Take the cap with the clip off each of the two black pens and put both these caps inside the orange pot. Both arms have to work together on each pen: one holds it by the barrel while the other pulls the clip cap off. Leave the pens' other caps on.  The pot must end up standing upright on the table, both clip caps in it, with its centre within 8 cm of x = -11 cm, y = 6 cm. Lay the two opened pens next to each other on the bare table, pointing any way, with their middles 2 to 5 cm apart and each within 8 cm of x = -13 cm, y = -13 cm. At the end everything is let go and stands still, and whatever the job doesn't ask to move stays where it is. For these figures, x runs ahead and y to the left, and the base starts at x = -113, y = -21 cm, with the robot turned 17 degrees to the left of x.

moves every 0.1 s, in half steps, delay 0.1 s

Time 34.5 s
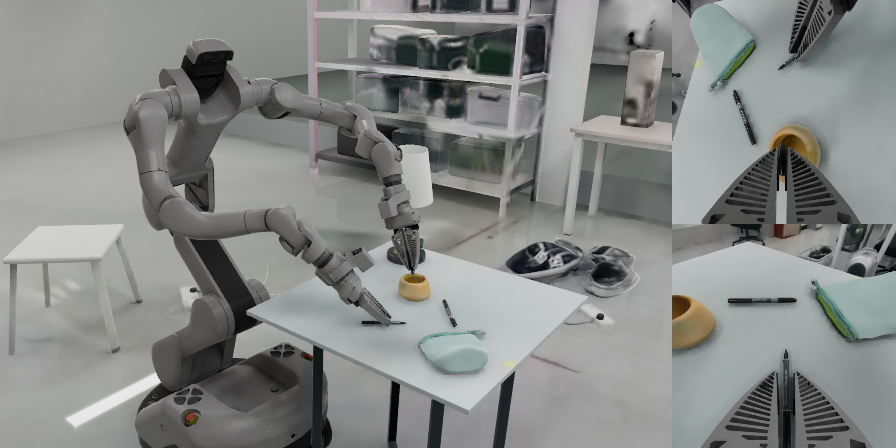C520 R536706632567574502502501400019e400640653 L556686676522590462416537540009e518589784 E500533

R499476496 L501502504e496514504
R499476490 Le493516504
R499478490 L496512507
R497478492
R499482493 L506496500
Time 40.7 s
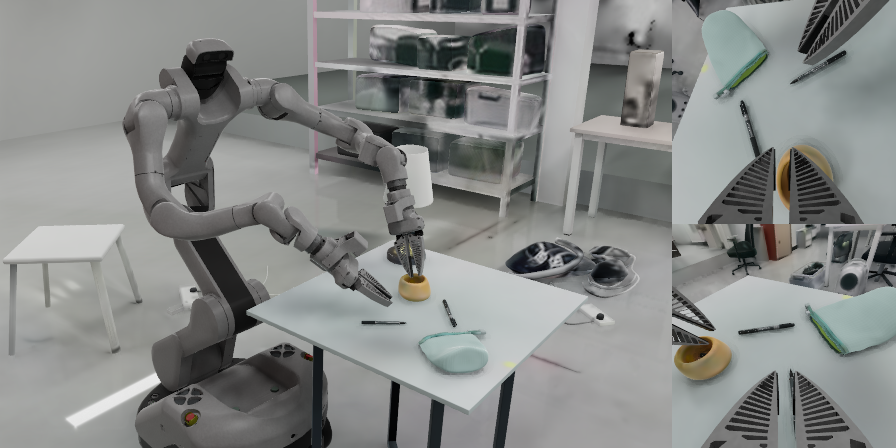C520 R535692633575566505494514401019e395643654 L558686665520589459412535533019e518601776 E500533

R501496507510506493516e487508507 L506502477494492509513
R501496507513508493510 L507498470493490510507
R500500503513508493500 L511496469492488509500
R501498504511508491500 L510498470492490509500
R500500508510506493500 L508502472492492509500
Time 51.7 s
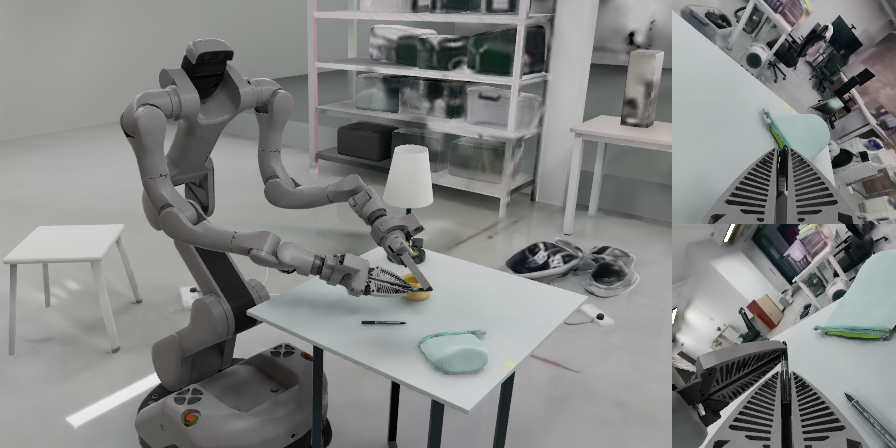C520 R551688642596529500480568429010e395647681 L562684638547547425461434435011e461651756 E500533

R493498504 L506498494
R486502509 L514498491
R480506514 L521498490
R477508520 L524498493
R475508517 L518498504
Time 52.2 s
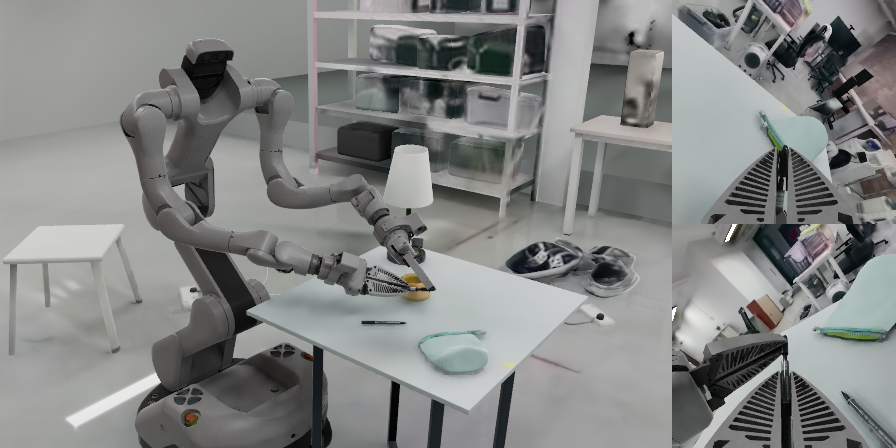C520 R548688642596529499480567428010e392648681 L564683636546547425461434436011e464650755 E500533

R475510514499498501491 L513498513e516498513
R473514510486490509491 L504496518506506494490e520496525
R475518509476484516491 L502496524511510489490
R477516500472484517491 L496496527514512486490
R483512494473486516491 L493498530514512486490
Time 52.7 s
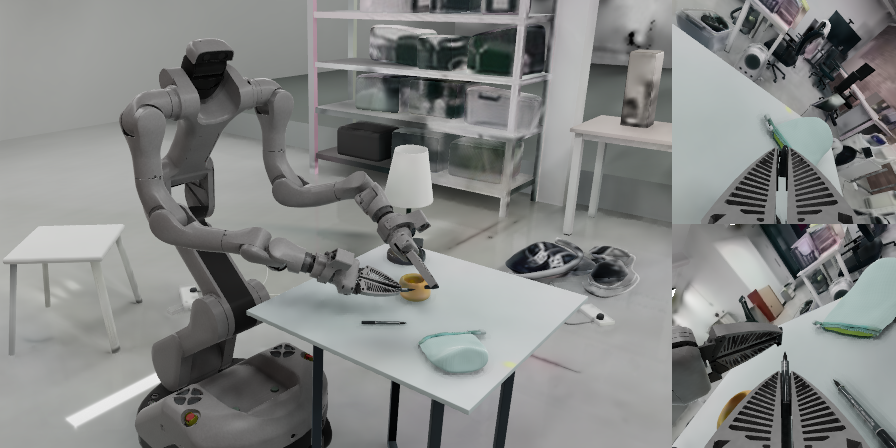C520 R542690644593537503482553417010e387649677 L566683641545549426454442433011e468649760 E500533

R487510496480490511491 L496500524510508490490
R489508494482490510491 L496500524511508491490
R487512496480488511491 L492500526513510490490
R489512492480488511491 L493498527511510489490
R490512493480490511491 L492500528510510490490
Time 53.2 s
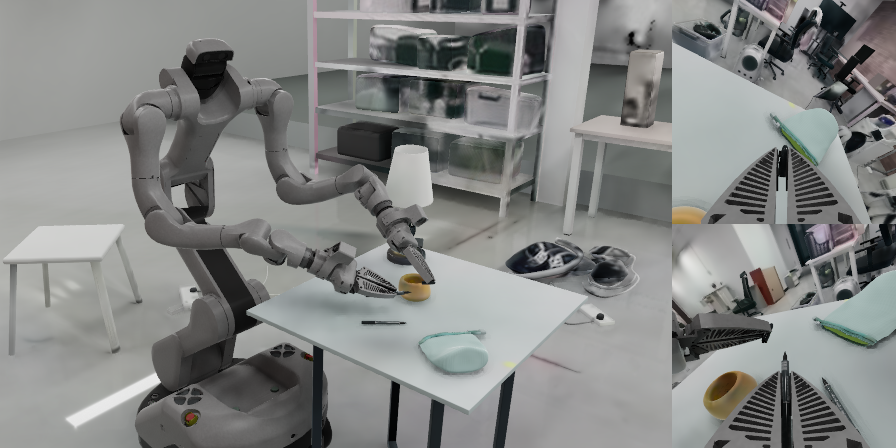C520 R540692643589545504485538409010e386649671 L565683647544552427445451432011e470648767 E500533

R490512493480490511491 L492502528510510490490
R490512493480490511491 L492502531510510490490
R494508492486492509491 L493502521507506493490
R494510492487492507491 L493504521507506493490
R491514494485490510491 L490502524508508491490e514486540
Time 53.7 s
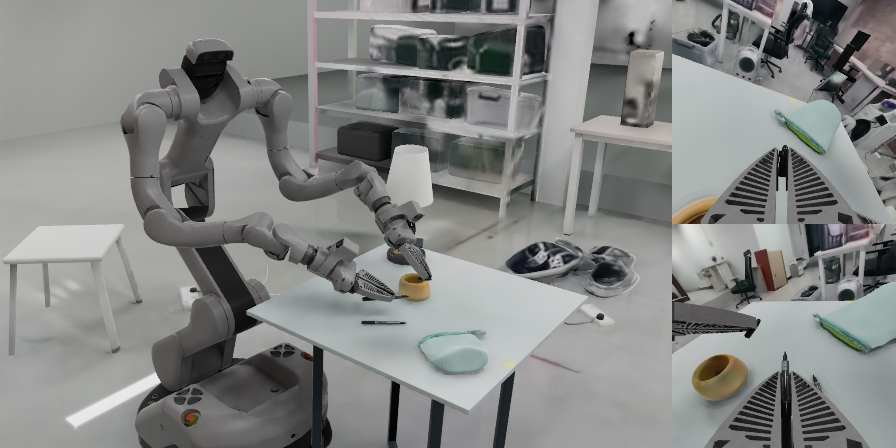C520 R538694641586552504490524403010e387648665 L563683653543554427438459433011e472646774 E500533

R490516496483490511491 L492502531510508490490e517482545
R494510494486492509491 L496500524508506491490
R494510494486492509491 L493500521507506493490
R493514496485490510491 L492500523508508491490
R493516496483490509491 L489502528510510490490
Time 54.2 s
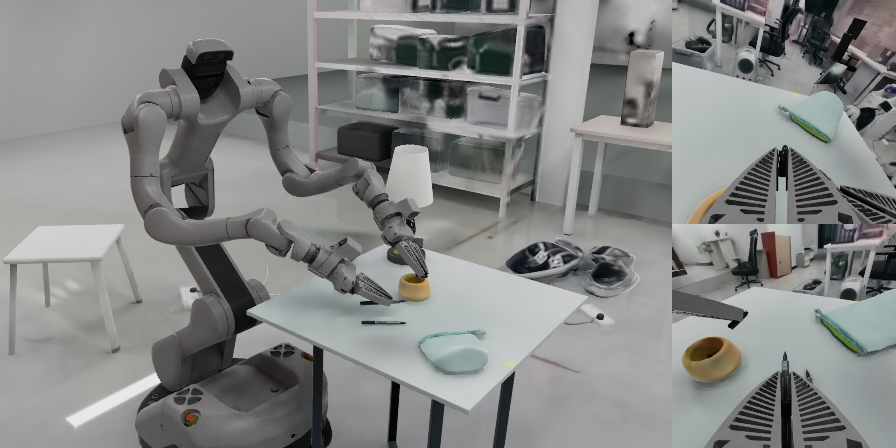C520 R537697640581559503496510401010e388647661 L561683659543556429431469434011e474643782 E500533

R494512494487492507491 L492502523507508493490
R493516496492496506491 L492504523507508493490
R493520496494498506491 L493502527508508491490
R491526497496498504491 L493500530510508490490
R491524494496498504491 L493500530511508489490
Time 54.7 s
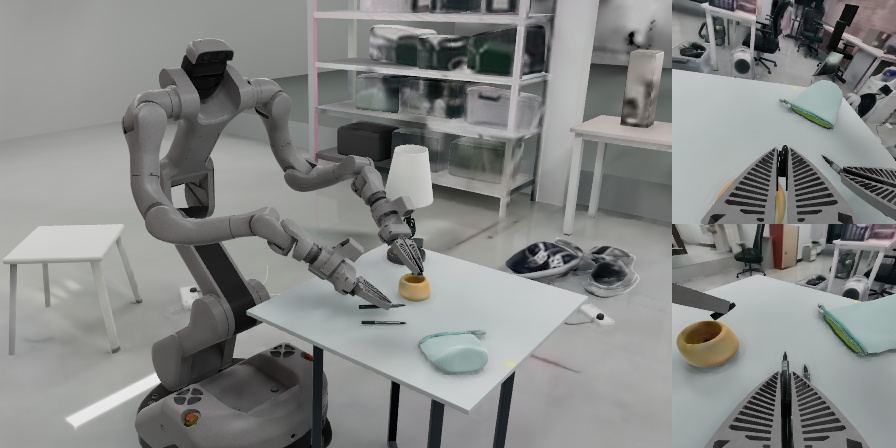C520 R536700639578562501500502400010e388646658 L559684665542558430425478437011e476639790 E500533

R494516497497498503491 L494502523508506491490e512478531
R497514500 L494502520507508493490e512476531
R499516501 L493502524508508491490
R499518501 L495502525510508490490
R499516504 L493502524510510490490
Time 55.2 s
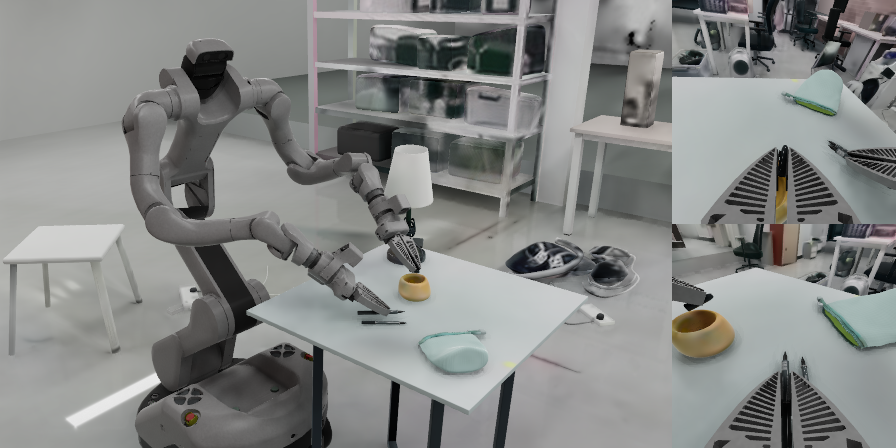C520 R535704638578563500500501400010e388646658 L558685671542561432420489441011e477635797 E500533

R499514504 L494502523510510490490
R500512506 L496502524510508490490
R499508507500498500514 L496500518507508490490
R499504507500498500513 L496500516506506491490
R499504504500498500511 L497502514504504496490
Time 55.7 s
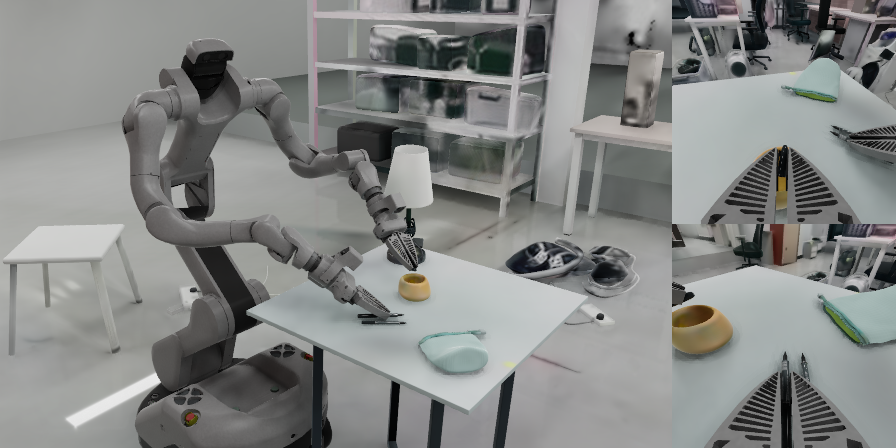C520 R535705638578563500500500400019e388646658 L556686677542562434416499446011e478630802 E500533

R497504503 L499502513
R496494504 L499500507
R496484501 L500500503
R494482500 L500496500
R494484497 L501496501
